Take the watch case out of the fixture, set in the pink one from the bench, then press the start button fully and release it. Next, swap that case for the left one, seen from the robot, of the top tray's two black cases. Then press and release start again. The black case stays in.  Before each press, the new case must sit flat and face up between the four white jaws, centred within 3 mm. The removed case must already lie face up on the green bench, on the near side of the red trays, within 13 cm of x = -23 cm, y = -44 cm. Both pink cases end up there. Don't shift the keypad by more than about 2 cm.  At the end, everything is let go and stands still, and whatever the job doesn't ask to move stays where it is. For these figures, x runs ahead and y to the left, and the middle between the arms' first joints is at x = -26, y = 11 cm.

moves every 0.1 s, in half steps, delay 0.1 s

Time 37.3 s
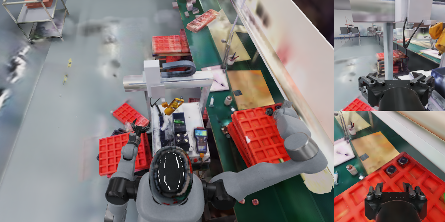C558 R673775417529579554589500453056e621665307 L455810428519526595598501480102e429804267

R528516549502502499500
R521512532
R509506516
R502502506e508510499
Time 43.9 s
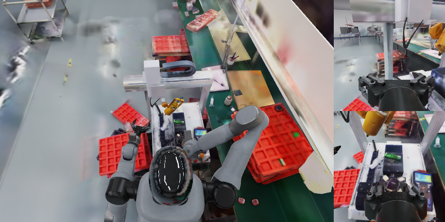C558 R526810391491579561599500513043e597686355 L455810428519526595598501480102e429804267

R497500508
R496494511
R496494511
R498494510
R498496510
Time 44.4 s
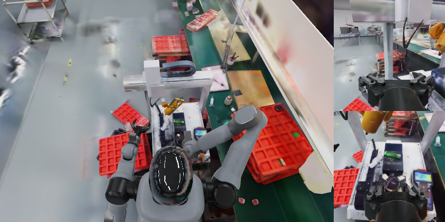C558 R526811391492579560599500513043e596688356 L455810428519526595598501480102e429804267

R497496508
R498498505
hold
hold
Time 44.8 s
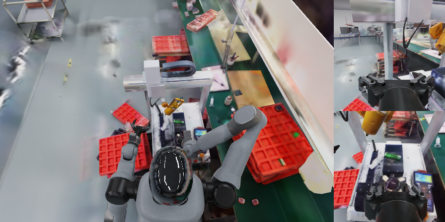C558 R525811392492579561599500513043e595688357 L455810428519526595598501480102e429804267

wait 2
R500502500
R500506500
R501510497
R501512497
R501510497
R502508499e512516502
